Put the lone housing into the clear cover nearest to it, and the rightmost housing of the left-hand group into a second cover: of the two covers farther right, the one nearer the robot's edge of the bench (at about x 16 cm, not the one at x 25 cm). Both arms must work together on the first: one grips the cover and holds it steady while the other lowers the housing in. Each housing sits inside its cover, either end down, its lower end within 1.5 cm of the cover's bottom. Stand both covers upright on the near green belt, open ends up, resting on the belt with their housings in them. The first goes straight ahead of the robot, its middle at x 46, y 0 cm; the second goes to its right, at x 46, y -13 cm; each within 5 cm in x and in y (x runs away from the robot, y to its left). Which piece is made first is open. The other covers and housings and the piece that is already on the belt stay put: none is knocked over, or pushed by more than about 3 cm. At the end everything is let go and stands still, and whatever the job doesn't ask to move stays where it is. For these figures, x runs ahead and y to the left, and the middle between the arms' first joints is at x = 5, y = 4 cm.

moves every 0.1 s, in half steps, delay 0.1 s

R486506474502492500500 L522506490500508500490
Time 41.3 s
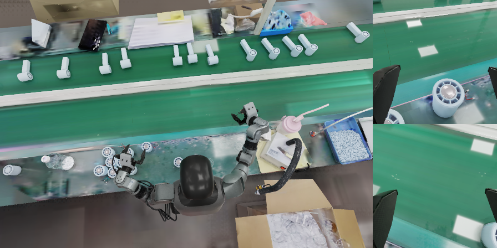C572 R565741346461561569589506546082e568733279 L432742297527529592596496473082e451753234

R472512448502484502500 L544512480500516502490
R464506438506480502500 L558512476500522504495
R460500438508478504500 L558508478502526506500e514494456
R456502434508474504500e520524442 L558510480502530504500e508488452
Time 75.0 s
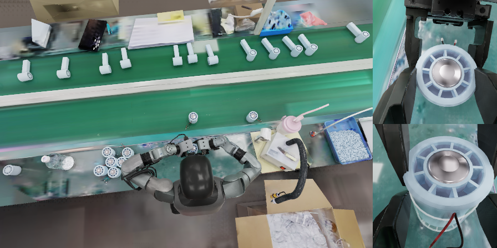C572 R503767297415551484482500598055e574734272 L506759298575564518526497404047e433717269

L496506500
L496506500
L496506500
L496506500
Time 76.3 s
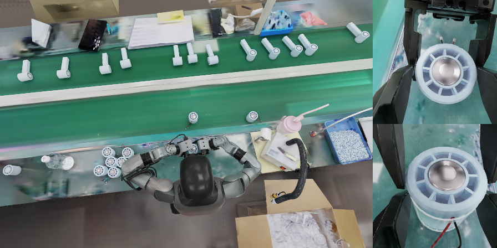C572 R502767297415551484482500598055e574734272 L505760298574565517526496404057e432717268

L502496502
L488482498502500498515
L474466494502500498515
R514500522500510500490 L462446488500490498508
R528498546500520500490 L458438484500480496500
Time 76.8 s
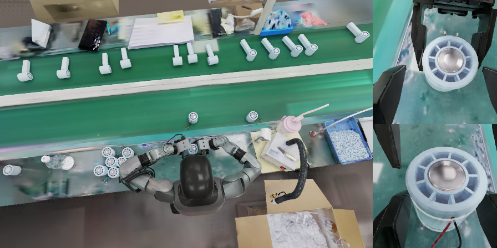C572 R503767297415551484482500598055e574734272 L501757298573566520529497404071e431714265

R532496552500522500490 L464444482498478496500
R534494560500524502490 L476454484500482494500
R538494566500528502490 L482462486498486494500
R544494574498530502490 L478464490500484496500
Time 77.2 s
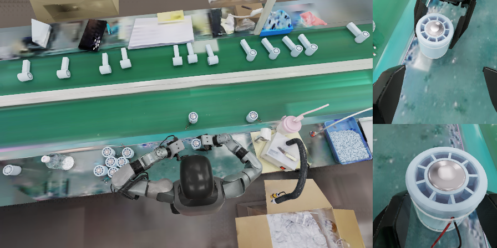C572 R508767306414552496495500600055e575733272 L493748296570565529541497409072e427705255

R532494552500522502490 L488476492498490496500
R532494556500522502490 L500486494
R536492564502524504490 L506494496
R544496576500530502490
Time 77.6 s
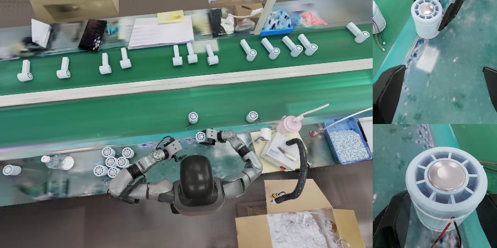C572 R516768318415552510512500599055e575732272 L491745295569565533546497411072e427701250

R528494554500522504490
R530494554500522502490
R534496562500526502490
R542496576502530502490
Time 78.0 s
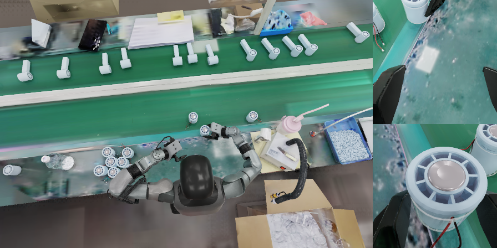C572 R521768326417552520524501597055e574732274 L491744295569564533546497411072e427701250

R530496554502522504490
R532498554502522502490
R536500562502526502490
R544502576502530502490
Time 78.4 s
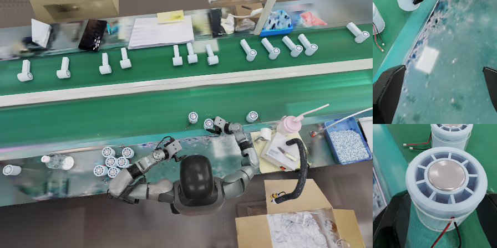C572 R527769336420551532538501593055e572732277 L491744295569564533546497411072e427701250

R534504552502522500490
R534516546500526498490
R534524550500534498490
R530526548500542498490
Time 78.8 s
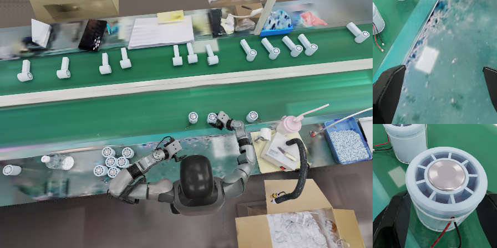C572 R532771346426551544553502585055e568732280 L491744295569564533546496411072e427701250

R526522536502542498490
R514516522502524500490
R502510516502510502490
R504508510500504500516
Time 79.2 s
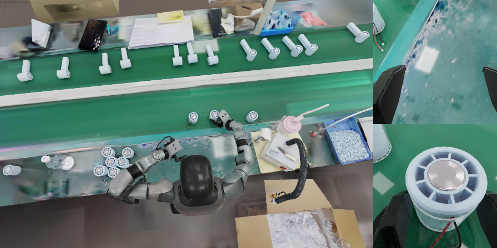C572 R536775351437551559568500573055e566734280 L491744295569564533546496411072e427701250

R504506504498502498516
R500504502498500498511
R498500500
hold
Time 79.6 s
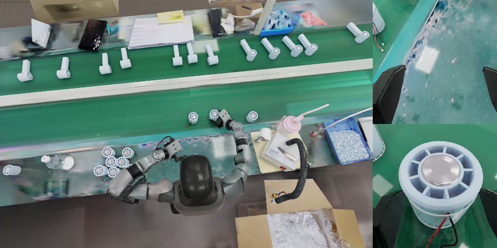C572 R537776352438551560570501572069e565734281 L491744295569564533546496411072e427701250

R496498502
hold
R510488494500500498509
R516474484500500500509
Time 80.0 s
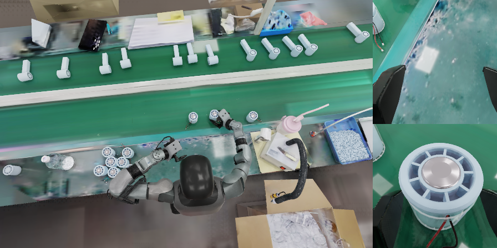C572 R537776352438552559569501572071e565734281 L491744295569564533546496411072e427701250

R520458476
R518450476e538496466
R514452480e530496470
R512460488
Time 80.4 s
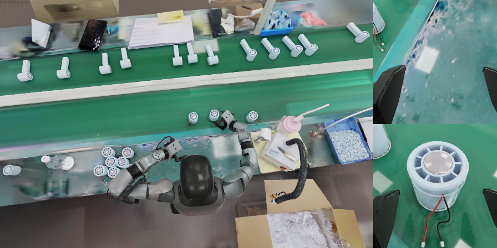C572 R541770348438552559569501572078e572733276 L491744295569564533546496411072e427701250

R516468490
R514476490
R510476490
R510478492
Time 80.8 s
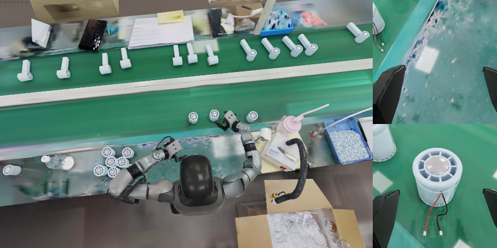C572 R543766346438552559569500572078e575732273 L491744295569564533546496411072e427701250

R510482494
R508484494
R508484494
R510484494
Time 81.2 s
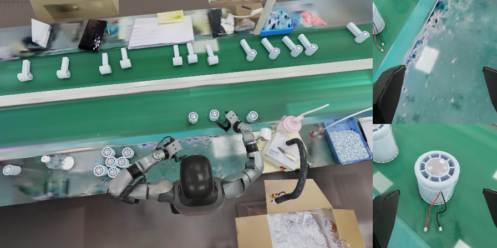C572 R544763345438552559569500572078e577730272 L491744295569564533546496411072e427701250

R510486496
R506490498
R504494500
R504496500
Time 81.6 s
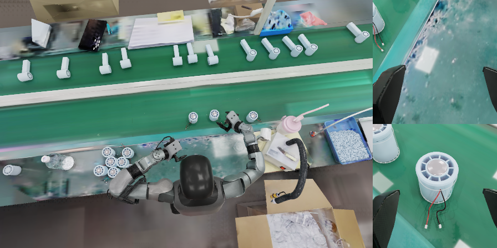C572 R545762344438552559569500573078e578730271 L491744295569564533546496411072e427701250

R506496500
R506496500
R504498500
hold
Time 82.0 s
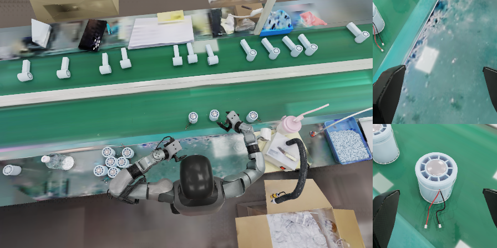C572 R546761344438551559569500572078e578730271 L491744295569564533546496411072e427701250

hold
hold
hold
hold
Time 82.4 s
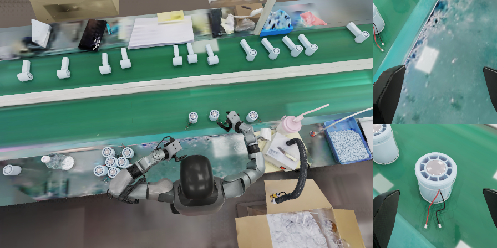C572 R546761344438551559570501572078e578730271 L491744295569564533546496411072e427701250

hold
hold
hold
hold
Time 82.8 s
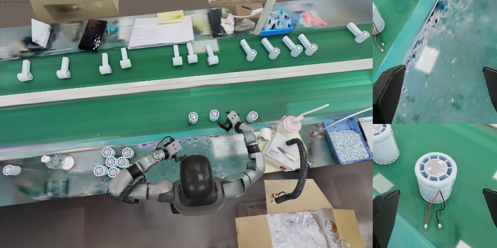C572 R546761344438551559570501572078e578730271 L491744295569564533546496411072e427701250

hold
hold
hold
hold
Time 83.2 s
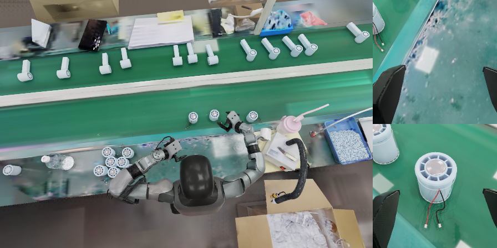C572 R546761344438551559570501572078e578730271 L491744295569564533546496411072e427701250

done
